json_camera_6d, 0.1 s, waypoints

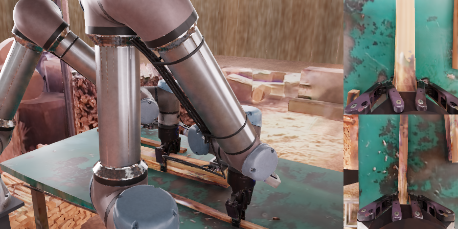R 186 293 920, 0 96 29, 57 -24 78, 27. L -12 191 1227, -1 95 30, 51 -26 82, 60. Camera 570, 0 -95 -30
{"right": {"position": [0.186, 0.293, 0.920], "rotation": [-0.820, -0.169, 0.547, 0.572, -0.241, 0.784], "gripper": 0.027}, "left": {"position": [-0.012, 0.191, 1.227], "rotation": [-0.861, -0.160, 0.484, 0.509, -0.257, 0.821], "gripper": 0.060}}

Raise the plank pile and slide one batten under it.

{"right": {"position": [0.188, 0.290, 0.920], "rotation": [-0.820, -0.168, 0.547, 0.572, -0.245, 0.783], "gripper": 0.000}, "left": {"position": [-0.010, 0.182, 1.224], "rotation": [-0.862, -0.154, 0.483, 0.507, -0.258, 0.822], "gripper": 0.019}}
